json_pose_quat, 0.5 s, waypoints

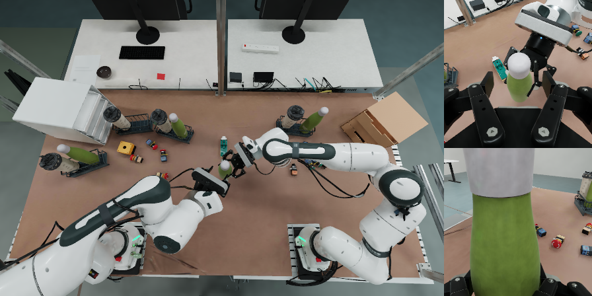R 350 -19 250, -45 80 -41, 87 49 0, 70. L 312 0 425, 65 -37 -66, -50 -86 0, 68. Camera 181 -8 1168, 30 -1 -95, 0 -100 1
{"right": {"position": [0.350, -0.019, 0.250], "rotation": [0.469, -0.424, -0.724, -0.275], "gripper": 0.070}, "left": {"position": [0.312, 0.000, 0.425], "rotation": [0.105, 0.880, -0.238, 0.397], "gripper": 0.068}}

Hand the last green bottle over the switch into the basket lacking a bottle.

{"right": {"position": [0.349, -0.015, 0.253], "rotation": [0.482, -0.417, -0.718, -0.279], "gripper": 0.030}, "left": {"position": [0.364, -0.031, 0.372], "rotation": [0.104, 0.883, -0.237, 0.391]}}
